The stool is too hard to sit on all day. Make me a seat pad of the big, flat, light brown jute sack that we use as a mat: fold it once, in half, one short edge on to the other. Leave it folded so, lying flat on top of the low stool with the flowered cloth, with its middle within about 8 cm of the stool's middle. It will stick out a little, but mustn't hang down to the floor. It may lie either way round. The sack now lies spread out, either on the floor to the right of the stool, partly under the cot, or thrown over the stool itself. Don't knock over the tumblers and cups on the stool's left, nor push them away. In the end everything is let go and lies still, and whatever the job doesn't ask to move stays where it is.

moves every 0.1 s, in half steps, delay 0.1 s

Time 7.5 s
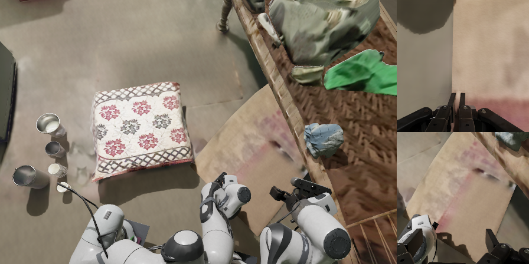C569 R609725276511589544596503471088e553675137 L564842287485598514571501571009e513698216

L498510499
L498510499
L498508499
L498508499
L498508499
L498508499
L498508499
L498508499
L498508499
L498508499
L498508499
L498508499
L498508499
L498508499
L503492505503502497491
L507474511507502494490
L516442523512502491491
L525410533517504485490
L531382548520504482491
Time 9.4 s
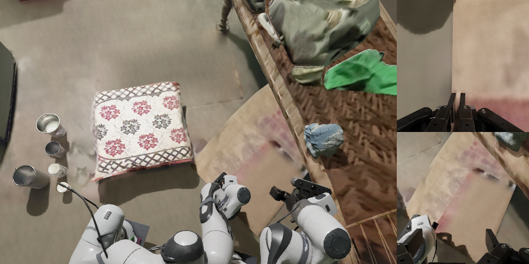C569 R609725276511589544596503471088e553675137 L566838289488598518571496570009e512696214

L533362553522504480491
L524356568520508480491
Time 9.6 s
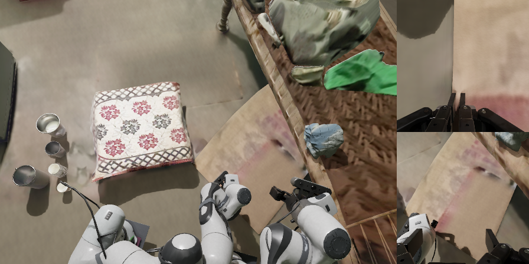C569 R609725276511589544596503471088e553675137 L569831293493597523572489569009e510693213

L515356579516512481490
L502360595514514484491
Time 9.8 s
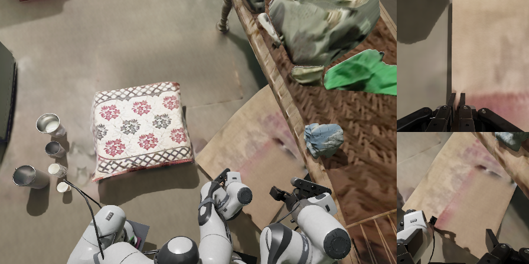C569 R609725276511589544596503471088e553675137 L571822298499596527572482567009e508689213

L493366605514516484491e459428525
L483372610513518486491e459430534
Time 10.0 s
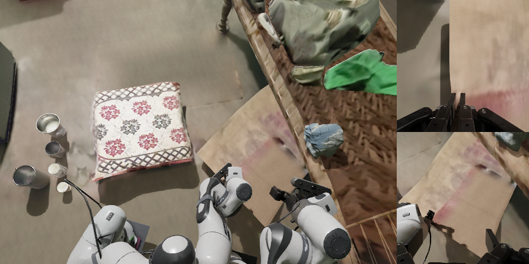C569 R609725276511589544596503471088e553675137 L572815304502595530573478564009e506686215

L478380611513518486490
L469390611509518487490
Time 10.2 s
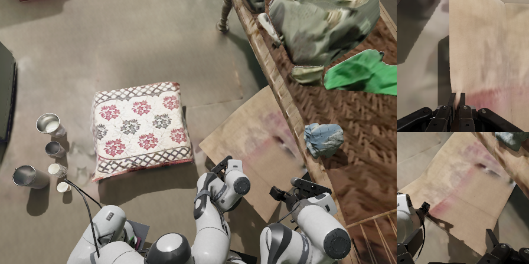C569 R609725276511589544596503471088e553675137 L571805315508594534576472559009e504681218

L464394613507518488490
L454396616502520493490
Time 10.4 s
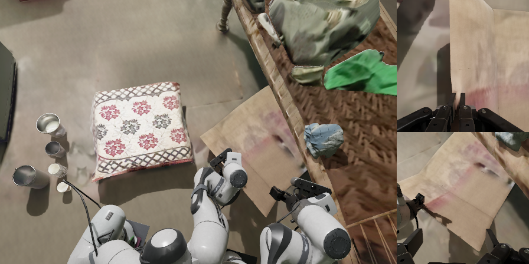C569 R609725276511589544596503471088e553675137 L569799324511593536578469555009e502678222

L446396618499524498490
L440396617496526501490
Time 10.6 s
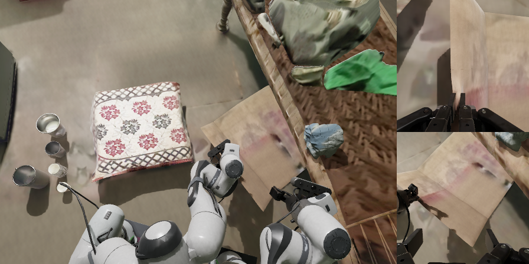C569 R609725276511589544596503471088e553675137 L566795330513592536580469552009e500675226

L438396620495526503490
L436398618493526506490e449454571
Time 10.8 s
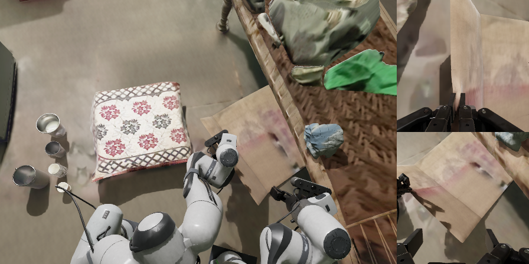C569 R609725276511589544596503471088e553675137 L562789340515592535583469547009e497672232

L436398618493528506490e454464568
L432400617493528506490
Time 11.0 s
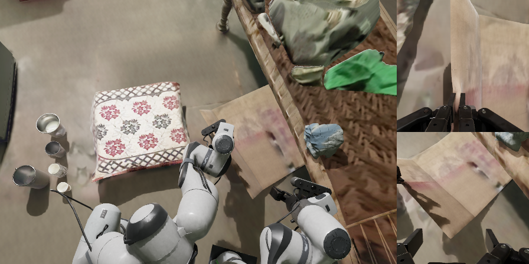C569 R609725276511589544596503471088e553675137 L556781351516593533587471540009e494669239

L431402613493528506490
L423400609494528508490
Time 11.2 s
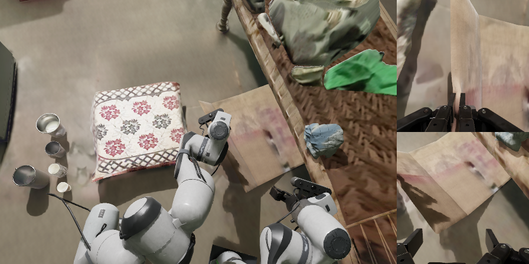C569 R609725276511589544596503471088e553675137 L552776360517594531589472535009e492668243

L416398605494528508490
L406392599494524510490
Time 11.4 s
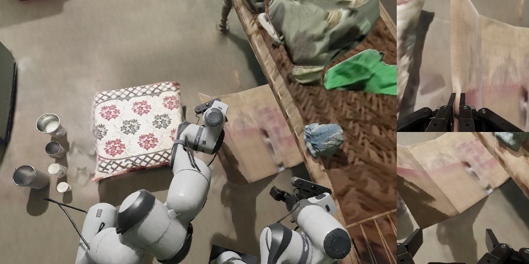C569 R609725276511589544596503471088e553675137 L548772366517594530592474531009e490668247

L396390594494522510490
L386386584493516512490
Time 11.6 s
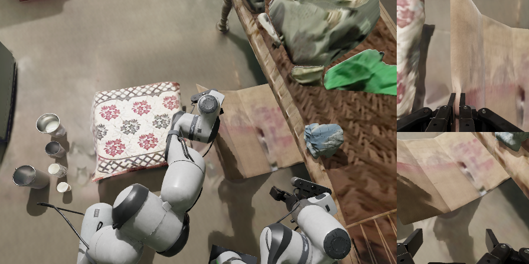C569 R609725276511589544596503471088e553675137 L541765374517594528594476525009e488667251

L377386576493514514490e463484531
L368384566494510516490e463482524
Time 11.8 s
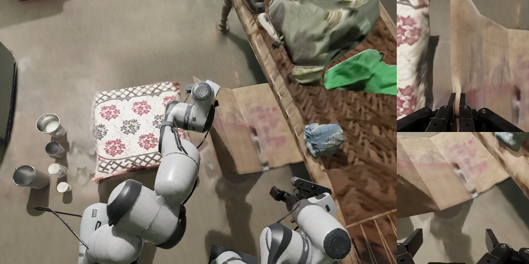C569 R609725276511589544596503471088e553675137 L533759380515595526595478522009e485666254

L362384557494510518490
L358386548494510518490
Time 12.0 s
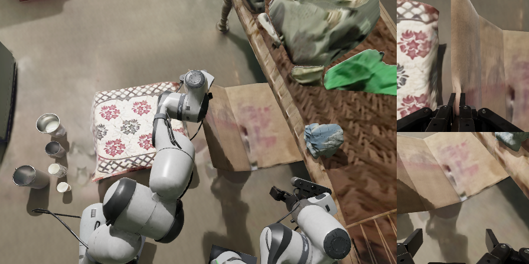C569 R609725276511589544596503471088e553675137 L524752385513596525596482520009e483665256

L352386541494508518490
L345386533494508518491
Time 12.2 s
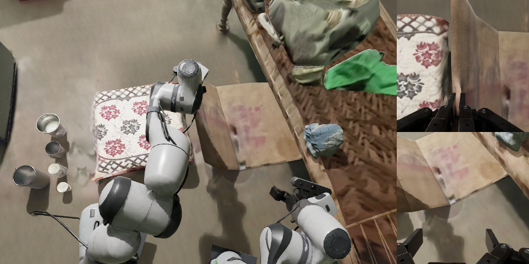C569 R609725276511589544596503471088e553675137 L515746389509597524598486517009e481664257

L341384523496506516491
L336382514495504514491
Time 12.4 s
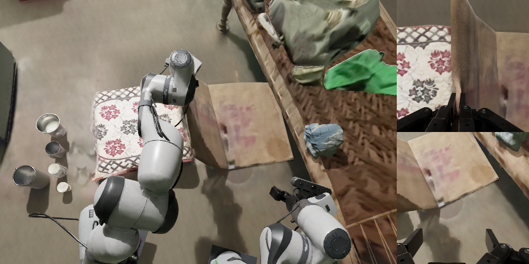C569 R609725276511589544596503471088e553675137 L505740392506597524598490515009e478663259

L330380506495500512491e445470496
L325380494496498509491e443468488
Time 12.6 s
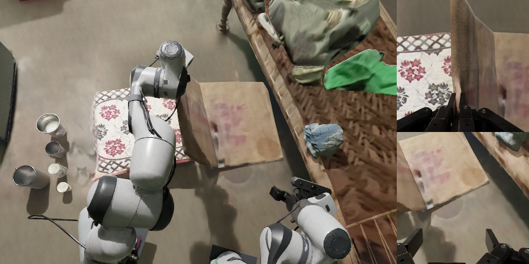C569 R609725276511589544596503471088e553675137 L494733394503597523599493514009e475661259

L322382485496498509491
L324388474496498509491
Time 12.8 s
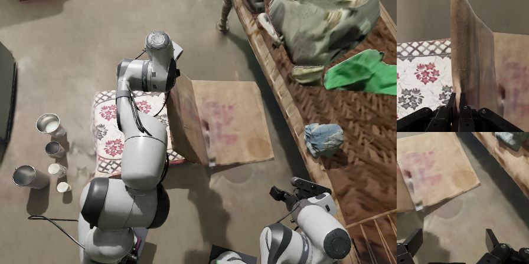C569 R609725276511589544596503471088e553675137 L482726395501597523599495515009e472660259

L325392465496496507491
L323398458495496505491
